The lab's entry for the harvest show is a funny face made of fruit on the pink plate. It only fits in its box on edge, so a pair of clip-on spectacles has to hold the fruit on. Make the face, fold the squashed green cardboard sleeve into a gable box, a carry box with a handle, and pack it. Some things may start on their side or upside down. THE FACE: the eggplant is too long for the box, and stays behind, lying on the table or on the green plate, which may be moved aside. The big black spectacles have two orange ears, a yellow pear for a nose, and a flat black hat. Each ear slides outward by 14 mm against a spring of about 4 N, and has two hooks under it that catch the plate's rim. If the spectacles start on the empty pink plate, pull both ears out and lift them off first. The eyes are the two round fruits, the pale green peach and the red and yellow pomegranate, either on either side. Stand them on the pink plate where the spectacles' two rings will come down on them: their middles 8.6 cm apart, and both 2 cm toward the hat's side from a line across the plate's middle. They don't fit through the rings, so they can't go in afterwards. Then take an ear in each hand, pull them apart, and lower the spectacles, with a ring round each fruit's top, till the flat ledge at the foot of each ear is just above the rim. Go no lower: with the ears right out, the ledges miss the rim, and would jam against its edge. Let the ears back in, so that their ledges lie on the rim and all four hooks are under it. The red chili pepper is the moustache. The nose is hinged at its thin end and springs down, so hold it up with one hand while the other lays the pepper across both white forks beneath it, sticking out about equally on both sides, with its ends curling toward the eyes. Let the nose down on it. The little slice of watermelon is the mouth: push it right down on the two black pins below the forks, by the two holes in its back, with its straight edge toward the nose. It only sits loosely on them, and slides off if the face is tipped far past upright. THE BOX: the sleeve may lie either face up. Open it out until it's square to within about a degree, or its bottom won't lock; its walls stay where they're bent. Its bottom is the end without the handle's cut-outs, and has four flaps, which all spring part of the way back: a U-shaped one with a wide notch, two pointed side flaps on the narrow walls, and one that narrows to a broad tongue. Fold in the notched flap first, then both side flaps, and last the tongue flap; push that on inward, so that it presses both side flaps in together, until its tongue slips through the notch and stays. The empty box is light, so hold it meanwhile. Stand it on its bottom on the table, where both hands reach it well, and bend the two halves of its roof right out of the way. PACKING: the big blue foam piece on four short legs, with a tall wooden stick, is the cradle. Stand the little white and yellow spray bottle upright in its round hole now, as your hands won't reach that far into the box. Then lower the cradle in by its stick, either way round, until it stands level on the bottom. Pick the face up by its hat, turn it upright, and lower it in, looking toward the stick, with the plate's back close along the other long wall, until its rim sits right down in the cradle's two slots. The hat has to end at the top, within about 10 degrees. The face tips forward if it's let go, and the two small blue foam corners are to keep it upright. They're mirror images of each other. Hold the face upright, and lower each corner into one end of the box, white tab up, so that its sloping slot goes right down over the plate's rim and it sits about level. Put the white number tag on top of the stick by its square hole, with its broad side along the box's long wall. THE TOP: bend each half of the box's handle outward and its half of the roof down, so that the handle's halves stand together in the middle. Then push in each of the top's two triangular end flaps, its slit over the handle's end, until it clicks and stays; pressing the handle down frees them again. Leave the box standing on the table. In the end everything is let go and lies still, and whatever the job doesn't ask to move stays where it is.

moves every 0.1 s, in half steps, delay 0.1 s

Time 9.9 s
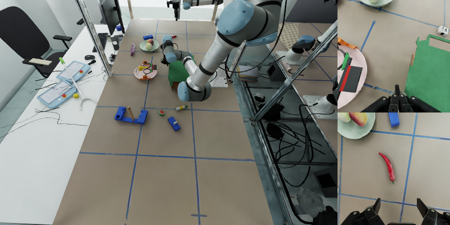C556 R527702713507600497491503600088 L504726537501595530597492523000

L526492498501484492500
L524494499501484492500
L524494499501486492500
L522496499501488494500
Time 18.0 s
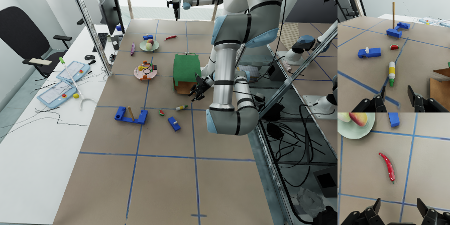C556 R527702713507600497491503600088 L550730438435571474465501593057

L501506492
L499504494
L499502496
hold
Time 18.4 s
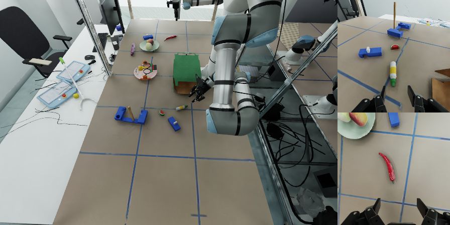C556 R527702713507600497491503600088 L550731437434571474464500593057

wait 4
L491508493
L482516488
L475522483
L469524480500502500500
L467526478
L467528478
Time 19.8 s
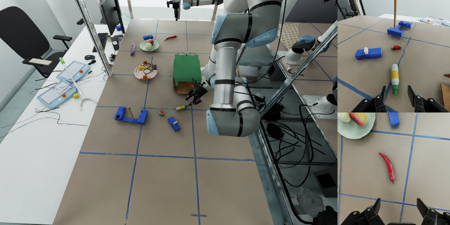C556 R527702713507600497491503600088 L543737432434570475465500594057

L466532485
L466534485
L466534485
L468532486
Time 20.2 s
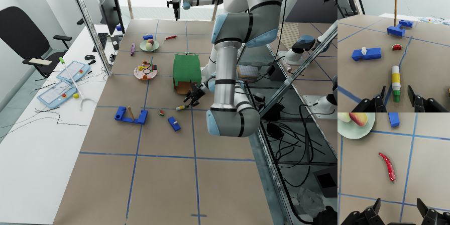C556 R527702713507600497491503600088 L539741430434570475465501594057

L468532486
L466532488
L473526494
L479522495
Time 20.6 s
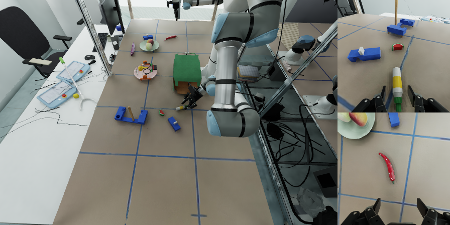C556 R527702713507600497491503600088 L536745428434570475465501594057

L486516498
L490510499502500500460
L494506501502500500460
L496502503502500500460
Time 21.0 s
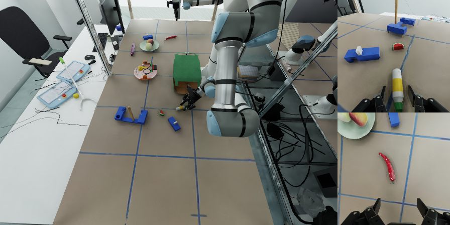C556 R527702713507600497491503600088 L533747427434570475465500594057

hold
L498500502500500500460
L500500500500500500471
L500500500500500500474
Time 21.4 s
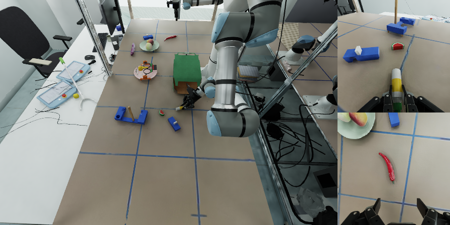C556 R527702713507600497491503600088 L533747428434571475465500594026

L500500500500500500474
L500500500500500500474
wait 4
L500466500
L500430500
L500396502
L500374502
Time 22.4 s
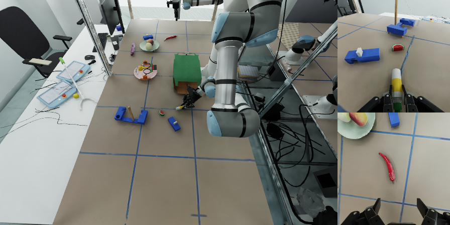C556 R527702713507600497491503600088 L533744427434570475465500594026

L500396502
L500426502
L500456502
L500478502
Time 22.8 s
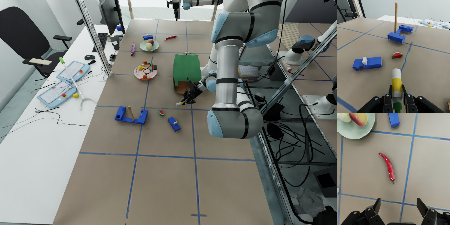C556 R527702713507600497491503600088 L533732427434570475465500594026

L500488502
L500494502
hold
hold
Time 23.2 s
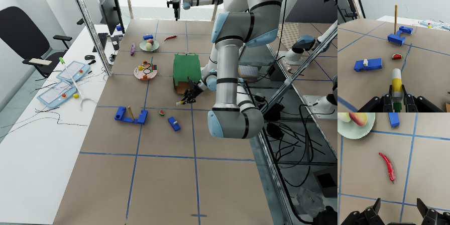C556 R527702713507600497491503600088 L533729427434571475465500594026

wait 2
L463472495489510491490
L427440486480518485490
L394410478468526476490
L371390473462530473490
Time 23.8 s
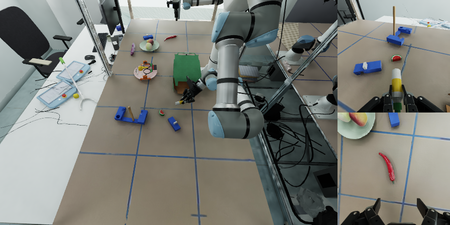C556 R527702713507600497491503600088 L530726427435571475468505595026

L361378471457532470490
L392404478468526476490
L390400477466526476490
L386398477466528474490
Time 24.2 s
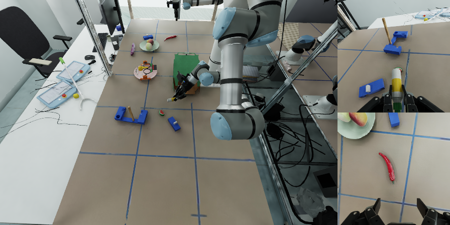C556 R527702713507600497491503600088 L513712423440574470483525595026

L375388475462530473490
L363378472460534471490
L394404478468526476490
L390400477468526476490
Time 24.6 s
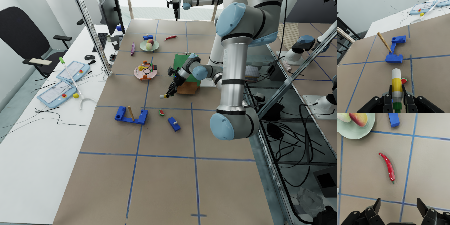C556 R527702713507600497491503600088 L498699420444576465498541591026

L386398475466528474490
L373388471462530473490
L362380468457532470490
L392404475466526476490
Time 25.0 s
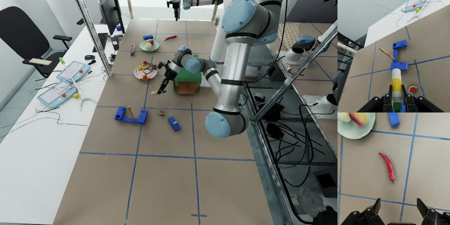C556 R527702713507600497491503600088 L486689418447576462511551585026

L389402473466526476490
L421430481477518483490
L446450487484512488490
L469470492491506493490
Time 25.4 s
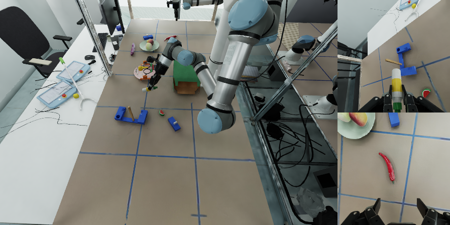C556 R527702713507600497491503600088 L473677415450575457525560576026

L483486496495504497490
L492494497
L496498499
hold
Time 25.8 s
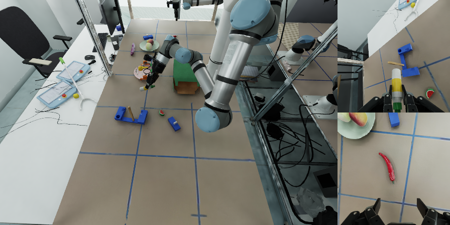C556 R527702713507600497491503600088 L471675414451575456528562573026

hold
L496502499498500498490
L486512500495504495490
L470524502491508491490
L454540502484514484490
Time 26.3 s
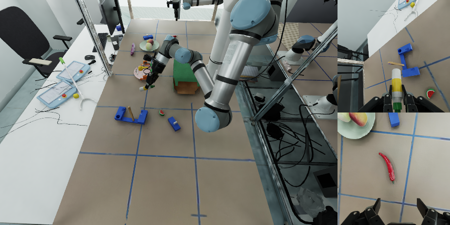C556 R527702713507600497491503600088 L470675414451575455529562572026

L434556503479520479490
L416570503472526474490
L399582502467530466490
L385592502462534461490
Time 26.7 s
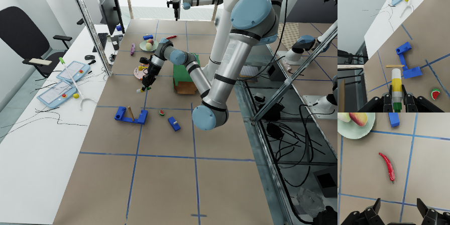C556 R527702713507600497491503600088 L463681415454575453540565565026

L374600497460538455490
L368604494459542449490
L363604488456544445490
L362604483458546441490
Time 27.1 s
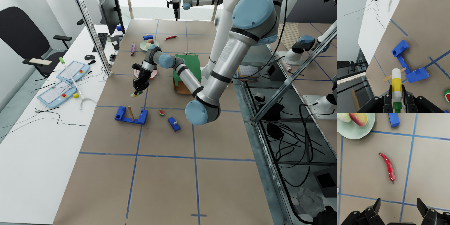C556 R527702713507600497491503600088 L449693415459574447560565546026

L364600476457548439490
L367594472459548435490
L374588467461546435490
L382578462465544434490
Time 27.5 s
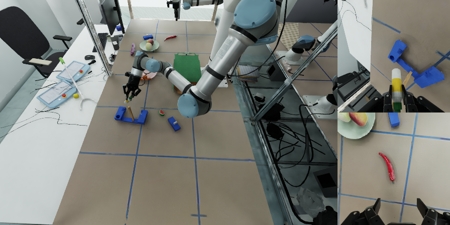C556 R527702713507600497491503600088 L432705412467574441582553521026

L391570458467542436490
L403560457471540437490
L413552455474538441490
L426542458478534444490
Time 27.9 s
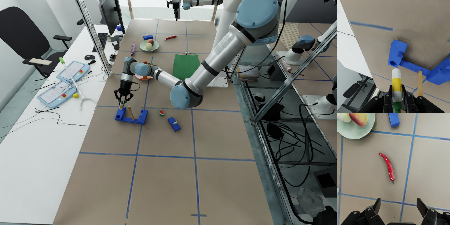C556 R527702713507600497491503600088 L418715407477572435596527496026

L438534460481530450490
L451526464484524458490
L462518471487520465490
L473512479493514475490
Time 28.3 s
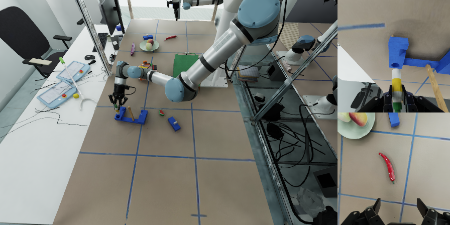C556 R527702713507600497491503600088 L411719403482571432598509484026

L482506486496508484490
L489502493499504492490
L494500497
hold
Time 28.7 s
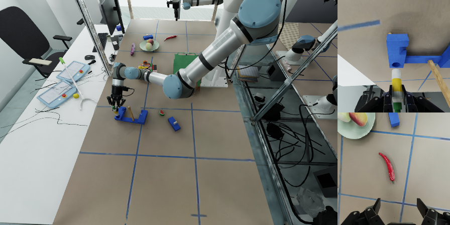C556 R527702713507600497491503600088 L409721401485571431598500479026

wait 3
L500500500
L500504498
L502506498
L502508498498500498490
L502508498
L502510500
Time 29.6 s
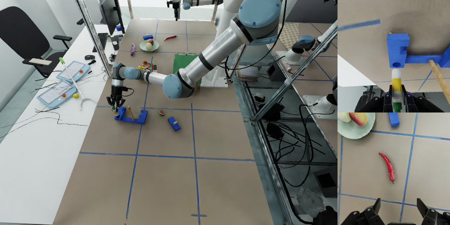C556 R527702713507600497491503600088 L408721400485571431598500479026

L502510500
L502510502
L504510501
L502510502
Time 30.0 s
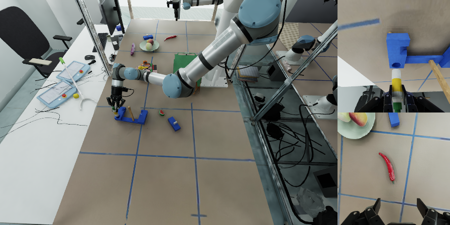C556 R527702713507600497491503600088 L408722400486571431598500480026

L504510501
L502512502
L502512502
L502512502
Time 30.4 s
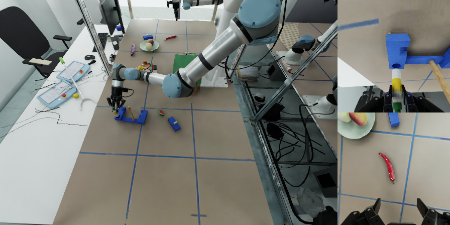C556 R527702713507600497491503600088 L408723400486571431598499479026

L502512502
L504510501
L504510501
L502510502
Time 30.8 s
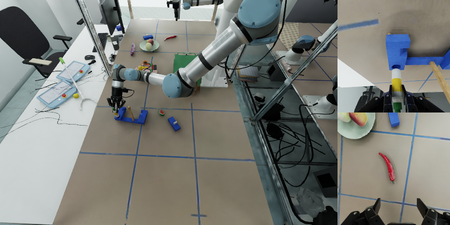C556 R527702713507600497491503600088 L408723400486571431598499479026

L502512502
L502512502
L502512502
L503512504
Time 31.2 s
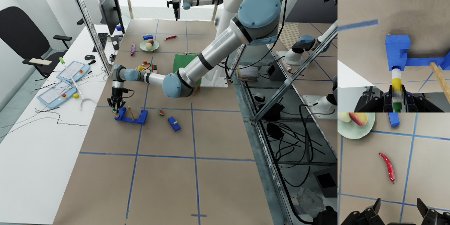C556 R527702713507600497491503600088 L408725400486571431598499479026

L503512504
L503512504
L503510504
L502510502
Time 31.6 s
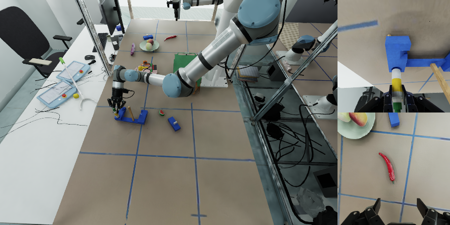C556 R527702713507600497491503600088 L408725400486571431598499479026

L502510502
L502512502
L502512502
L503512504
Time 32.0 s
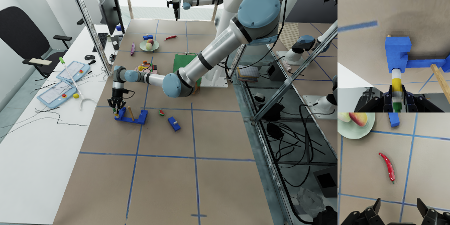C556 R527702713507600497491503600088 L408726400486571431598499479026

L503512504
L505512503
L503512504
L502512502
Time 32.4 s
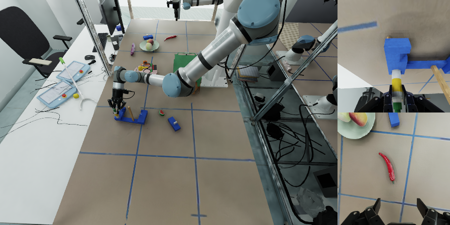C556 R527702713507600497491503600088 L408727400486571431598499479026

L502512502
L502512502
L502510502
L503510504
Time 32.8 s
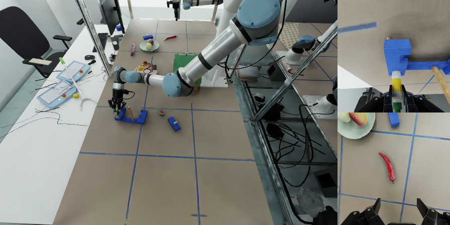C556 R527702713507600497491503600088 L408728400486571431598499479026

L503510504
L503510504
L503512504
L502512502
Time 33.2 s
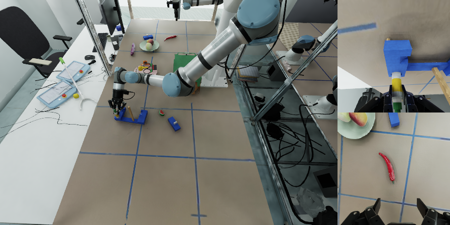C556 R527702713507600497491503600088 L409729400486571431598499479026

L502512502
L502512502
L502512502
L503512504
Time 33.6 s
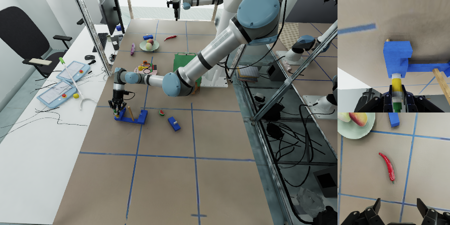C556 R527702713507600497491503600088 L409730400486571431598499479026

L503510504
L503510504
L503510504
L502510502
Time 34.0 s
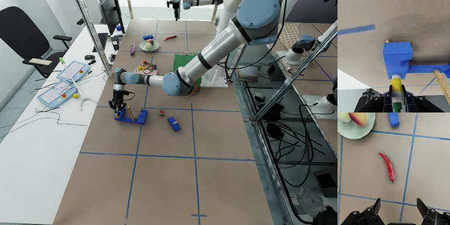C556 R527702713507600497491503600088 L409731400486571431598499479026

L502512502
L502512502
L502512502
L503512504
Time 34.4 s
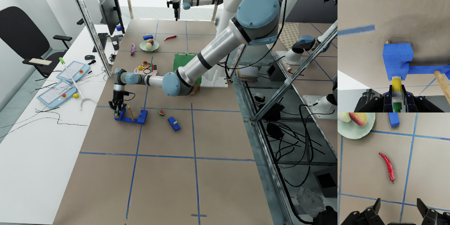C556 R527702713507600497491503600088 L408732400486570430598499479026

L500500500
hold
L502498500
L502496500
L502496500
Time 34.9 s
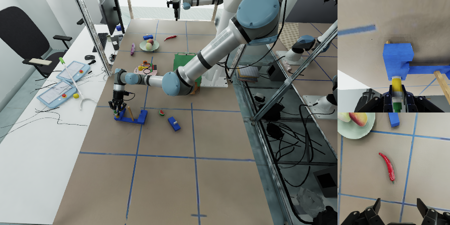C556 R527702713507600497491503600088 L408732400486570430598499479026

L502498498
L502498498
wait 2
R495500495
R485502476502500500500
R468506446506500499500 L502502498
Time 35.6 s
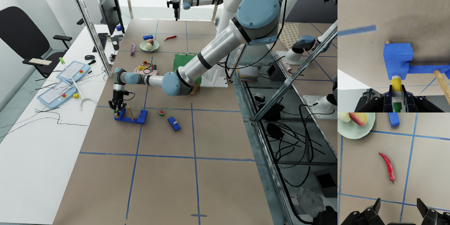C556 R527702712507600497491503600088 L408732400486570431598499479026

R449510408510500499500
R435514366512500500500
R425520321512500502500
R425526274513500504500
